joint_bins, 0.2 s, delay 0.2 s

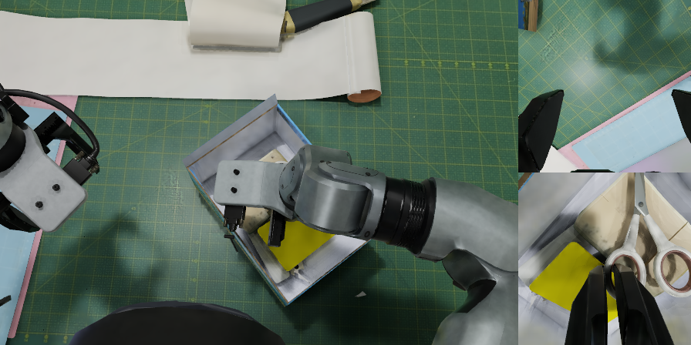R joints -85 -41 65 -15 45 77 35, 251 -40 62, 3 22 -97, 99 -12 1, 5. L joints -108 87 -95 2 -27 -20 -89, 237 197 152, -18 -19 -96, -76 65 1, 81. Camera 110 -22 695, 28 1 -96, 3 -100 0

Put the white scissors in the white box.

127 129 128 128 128 130 127 64 128 128 128 128 128 128 128 255
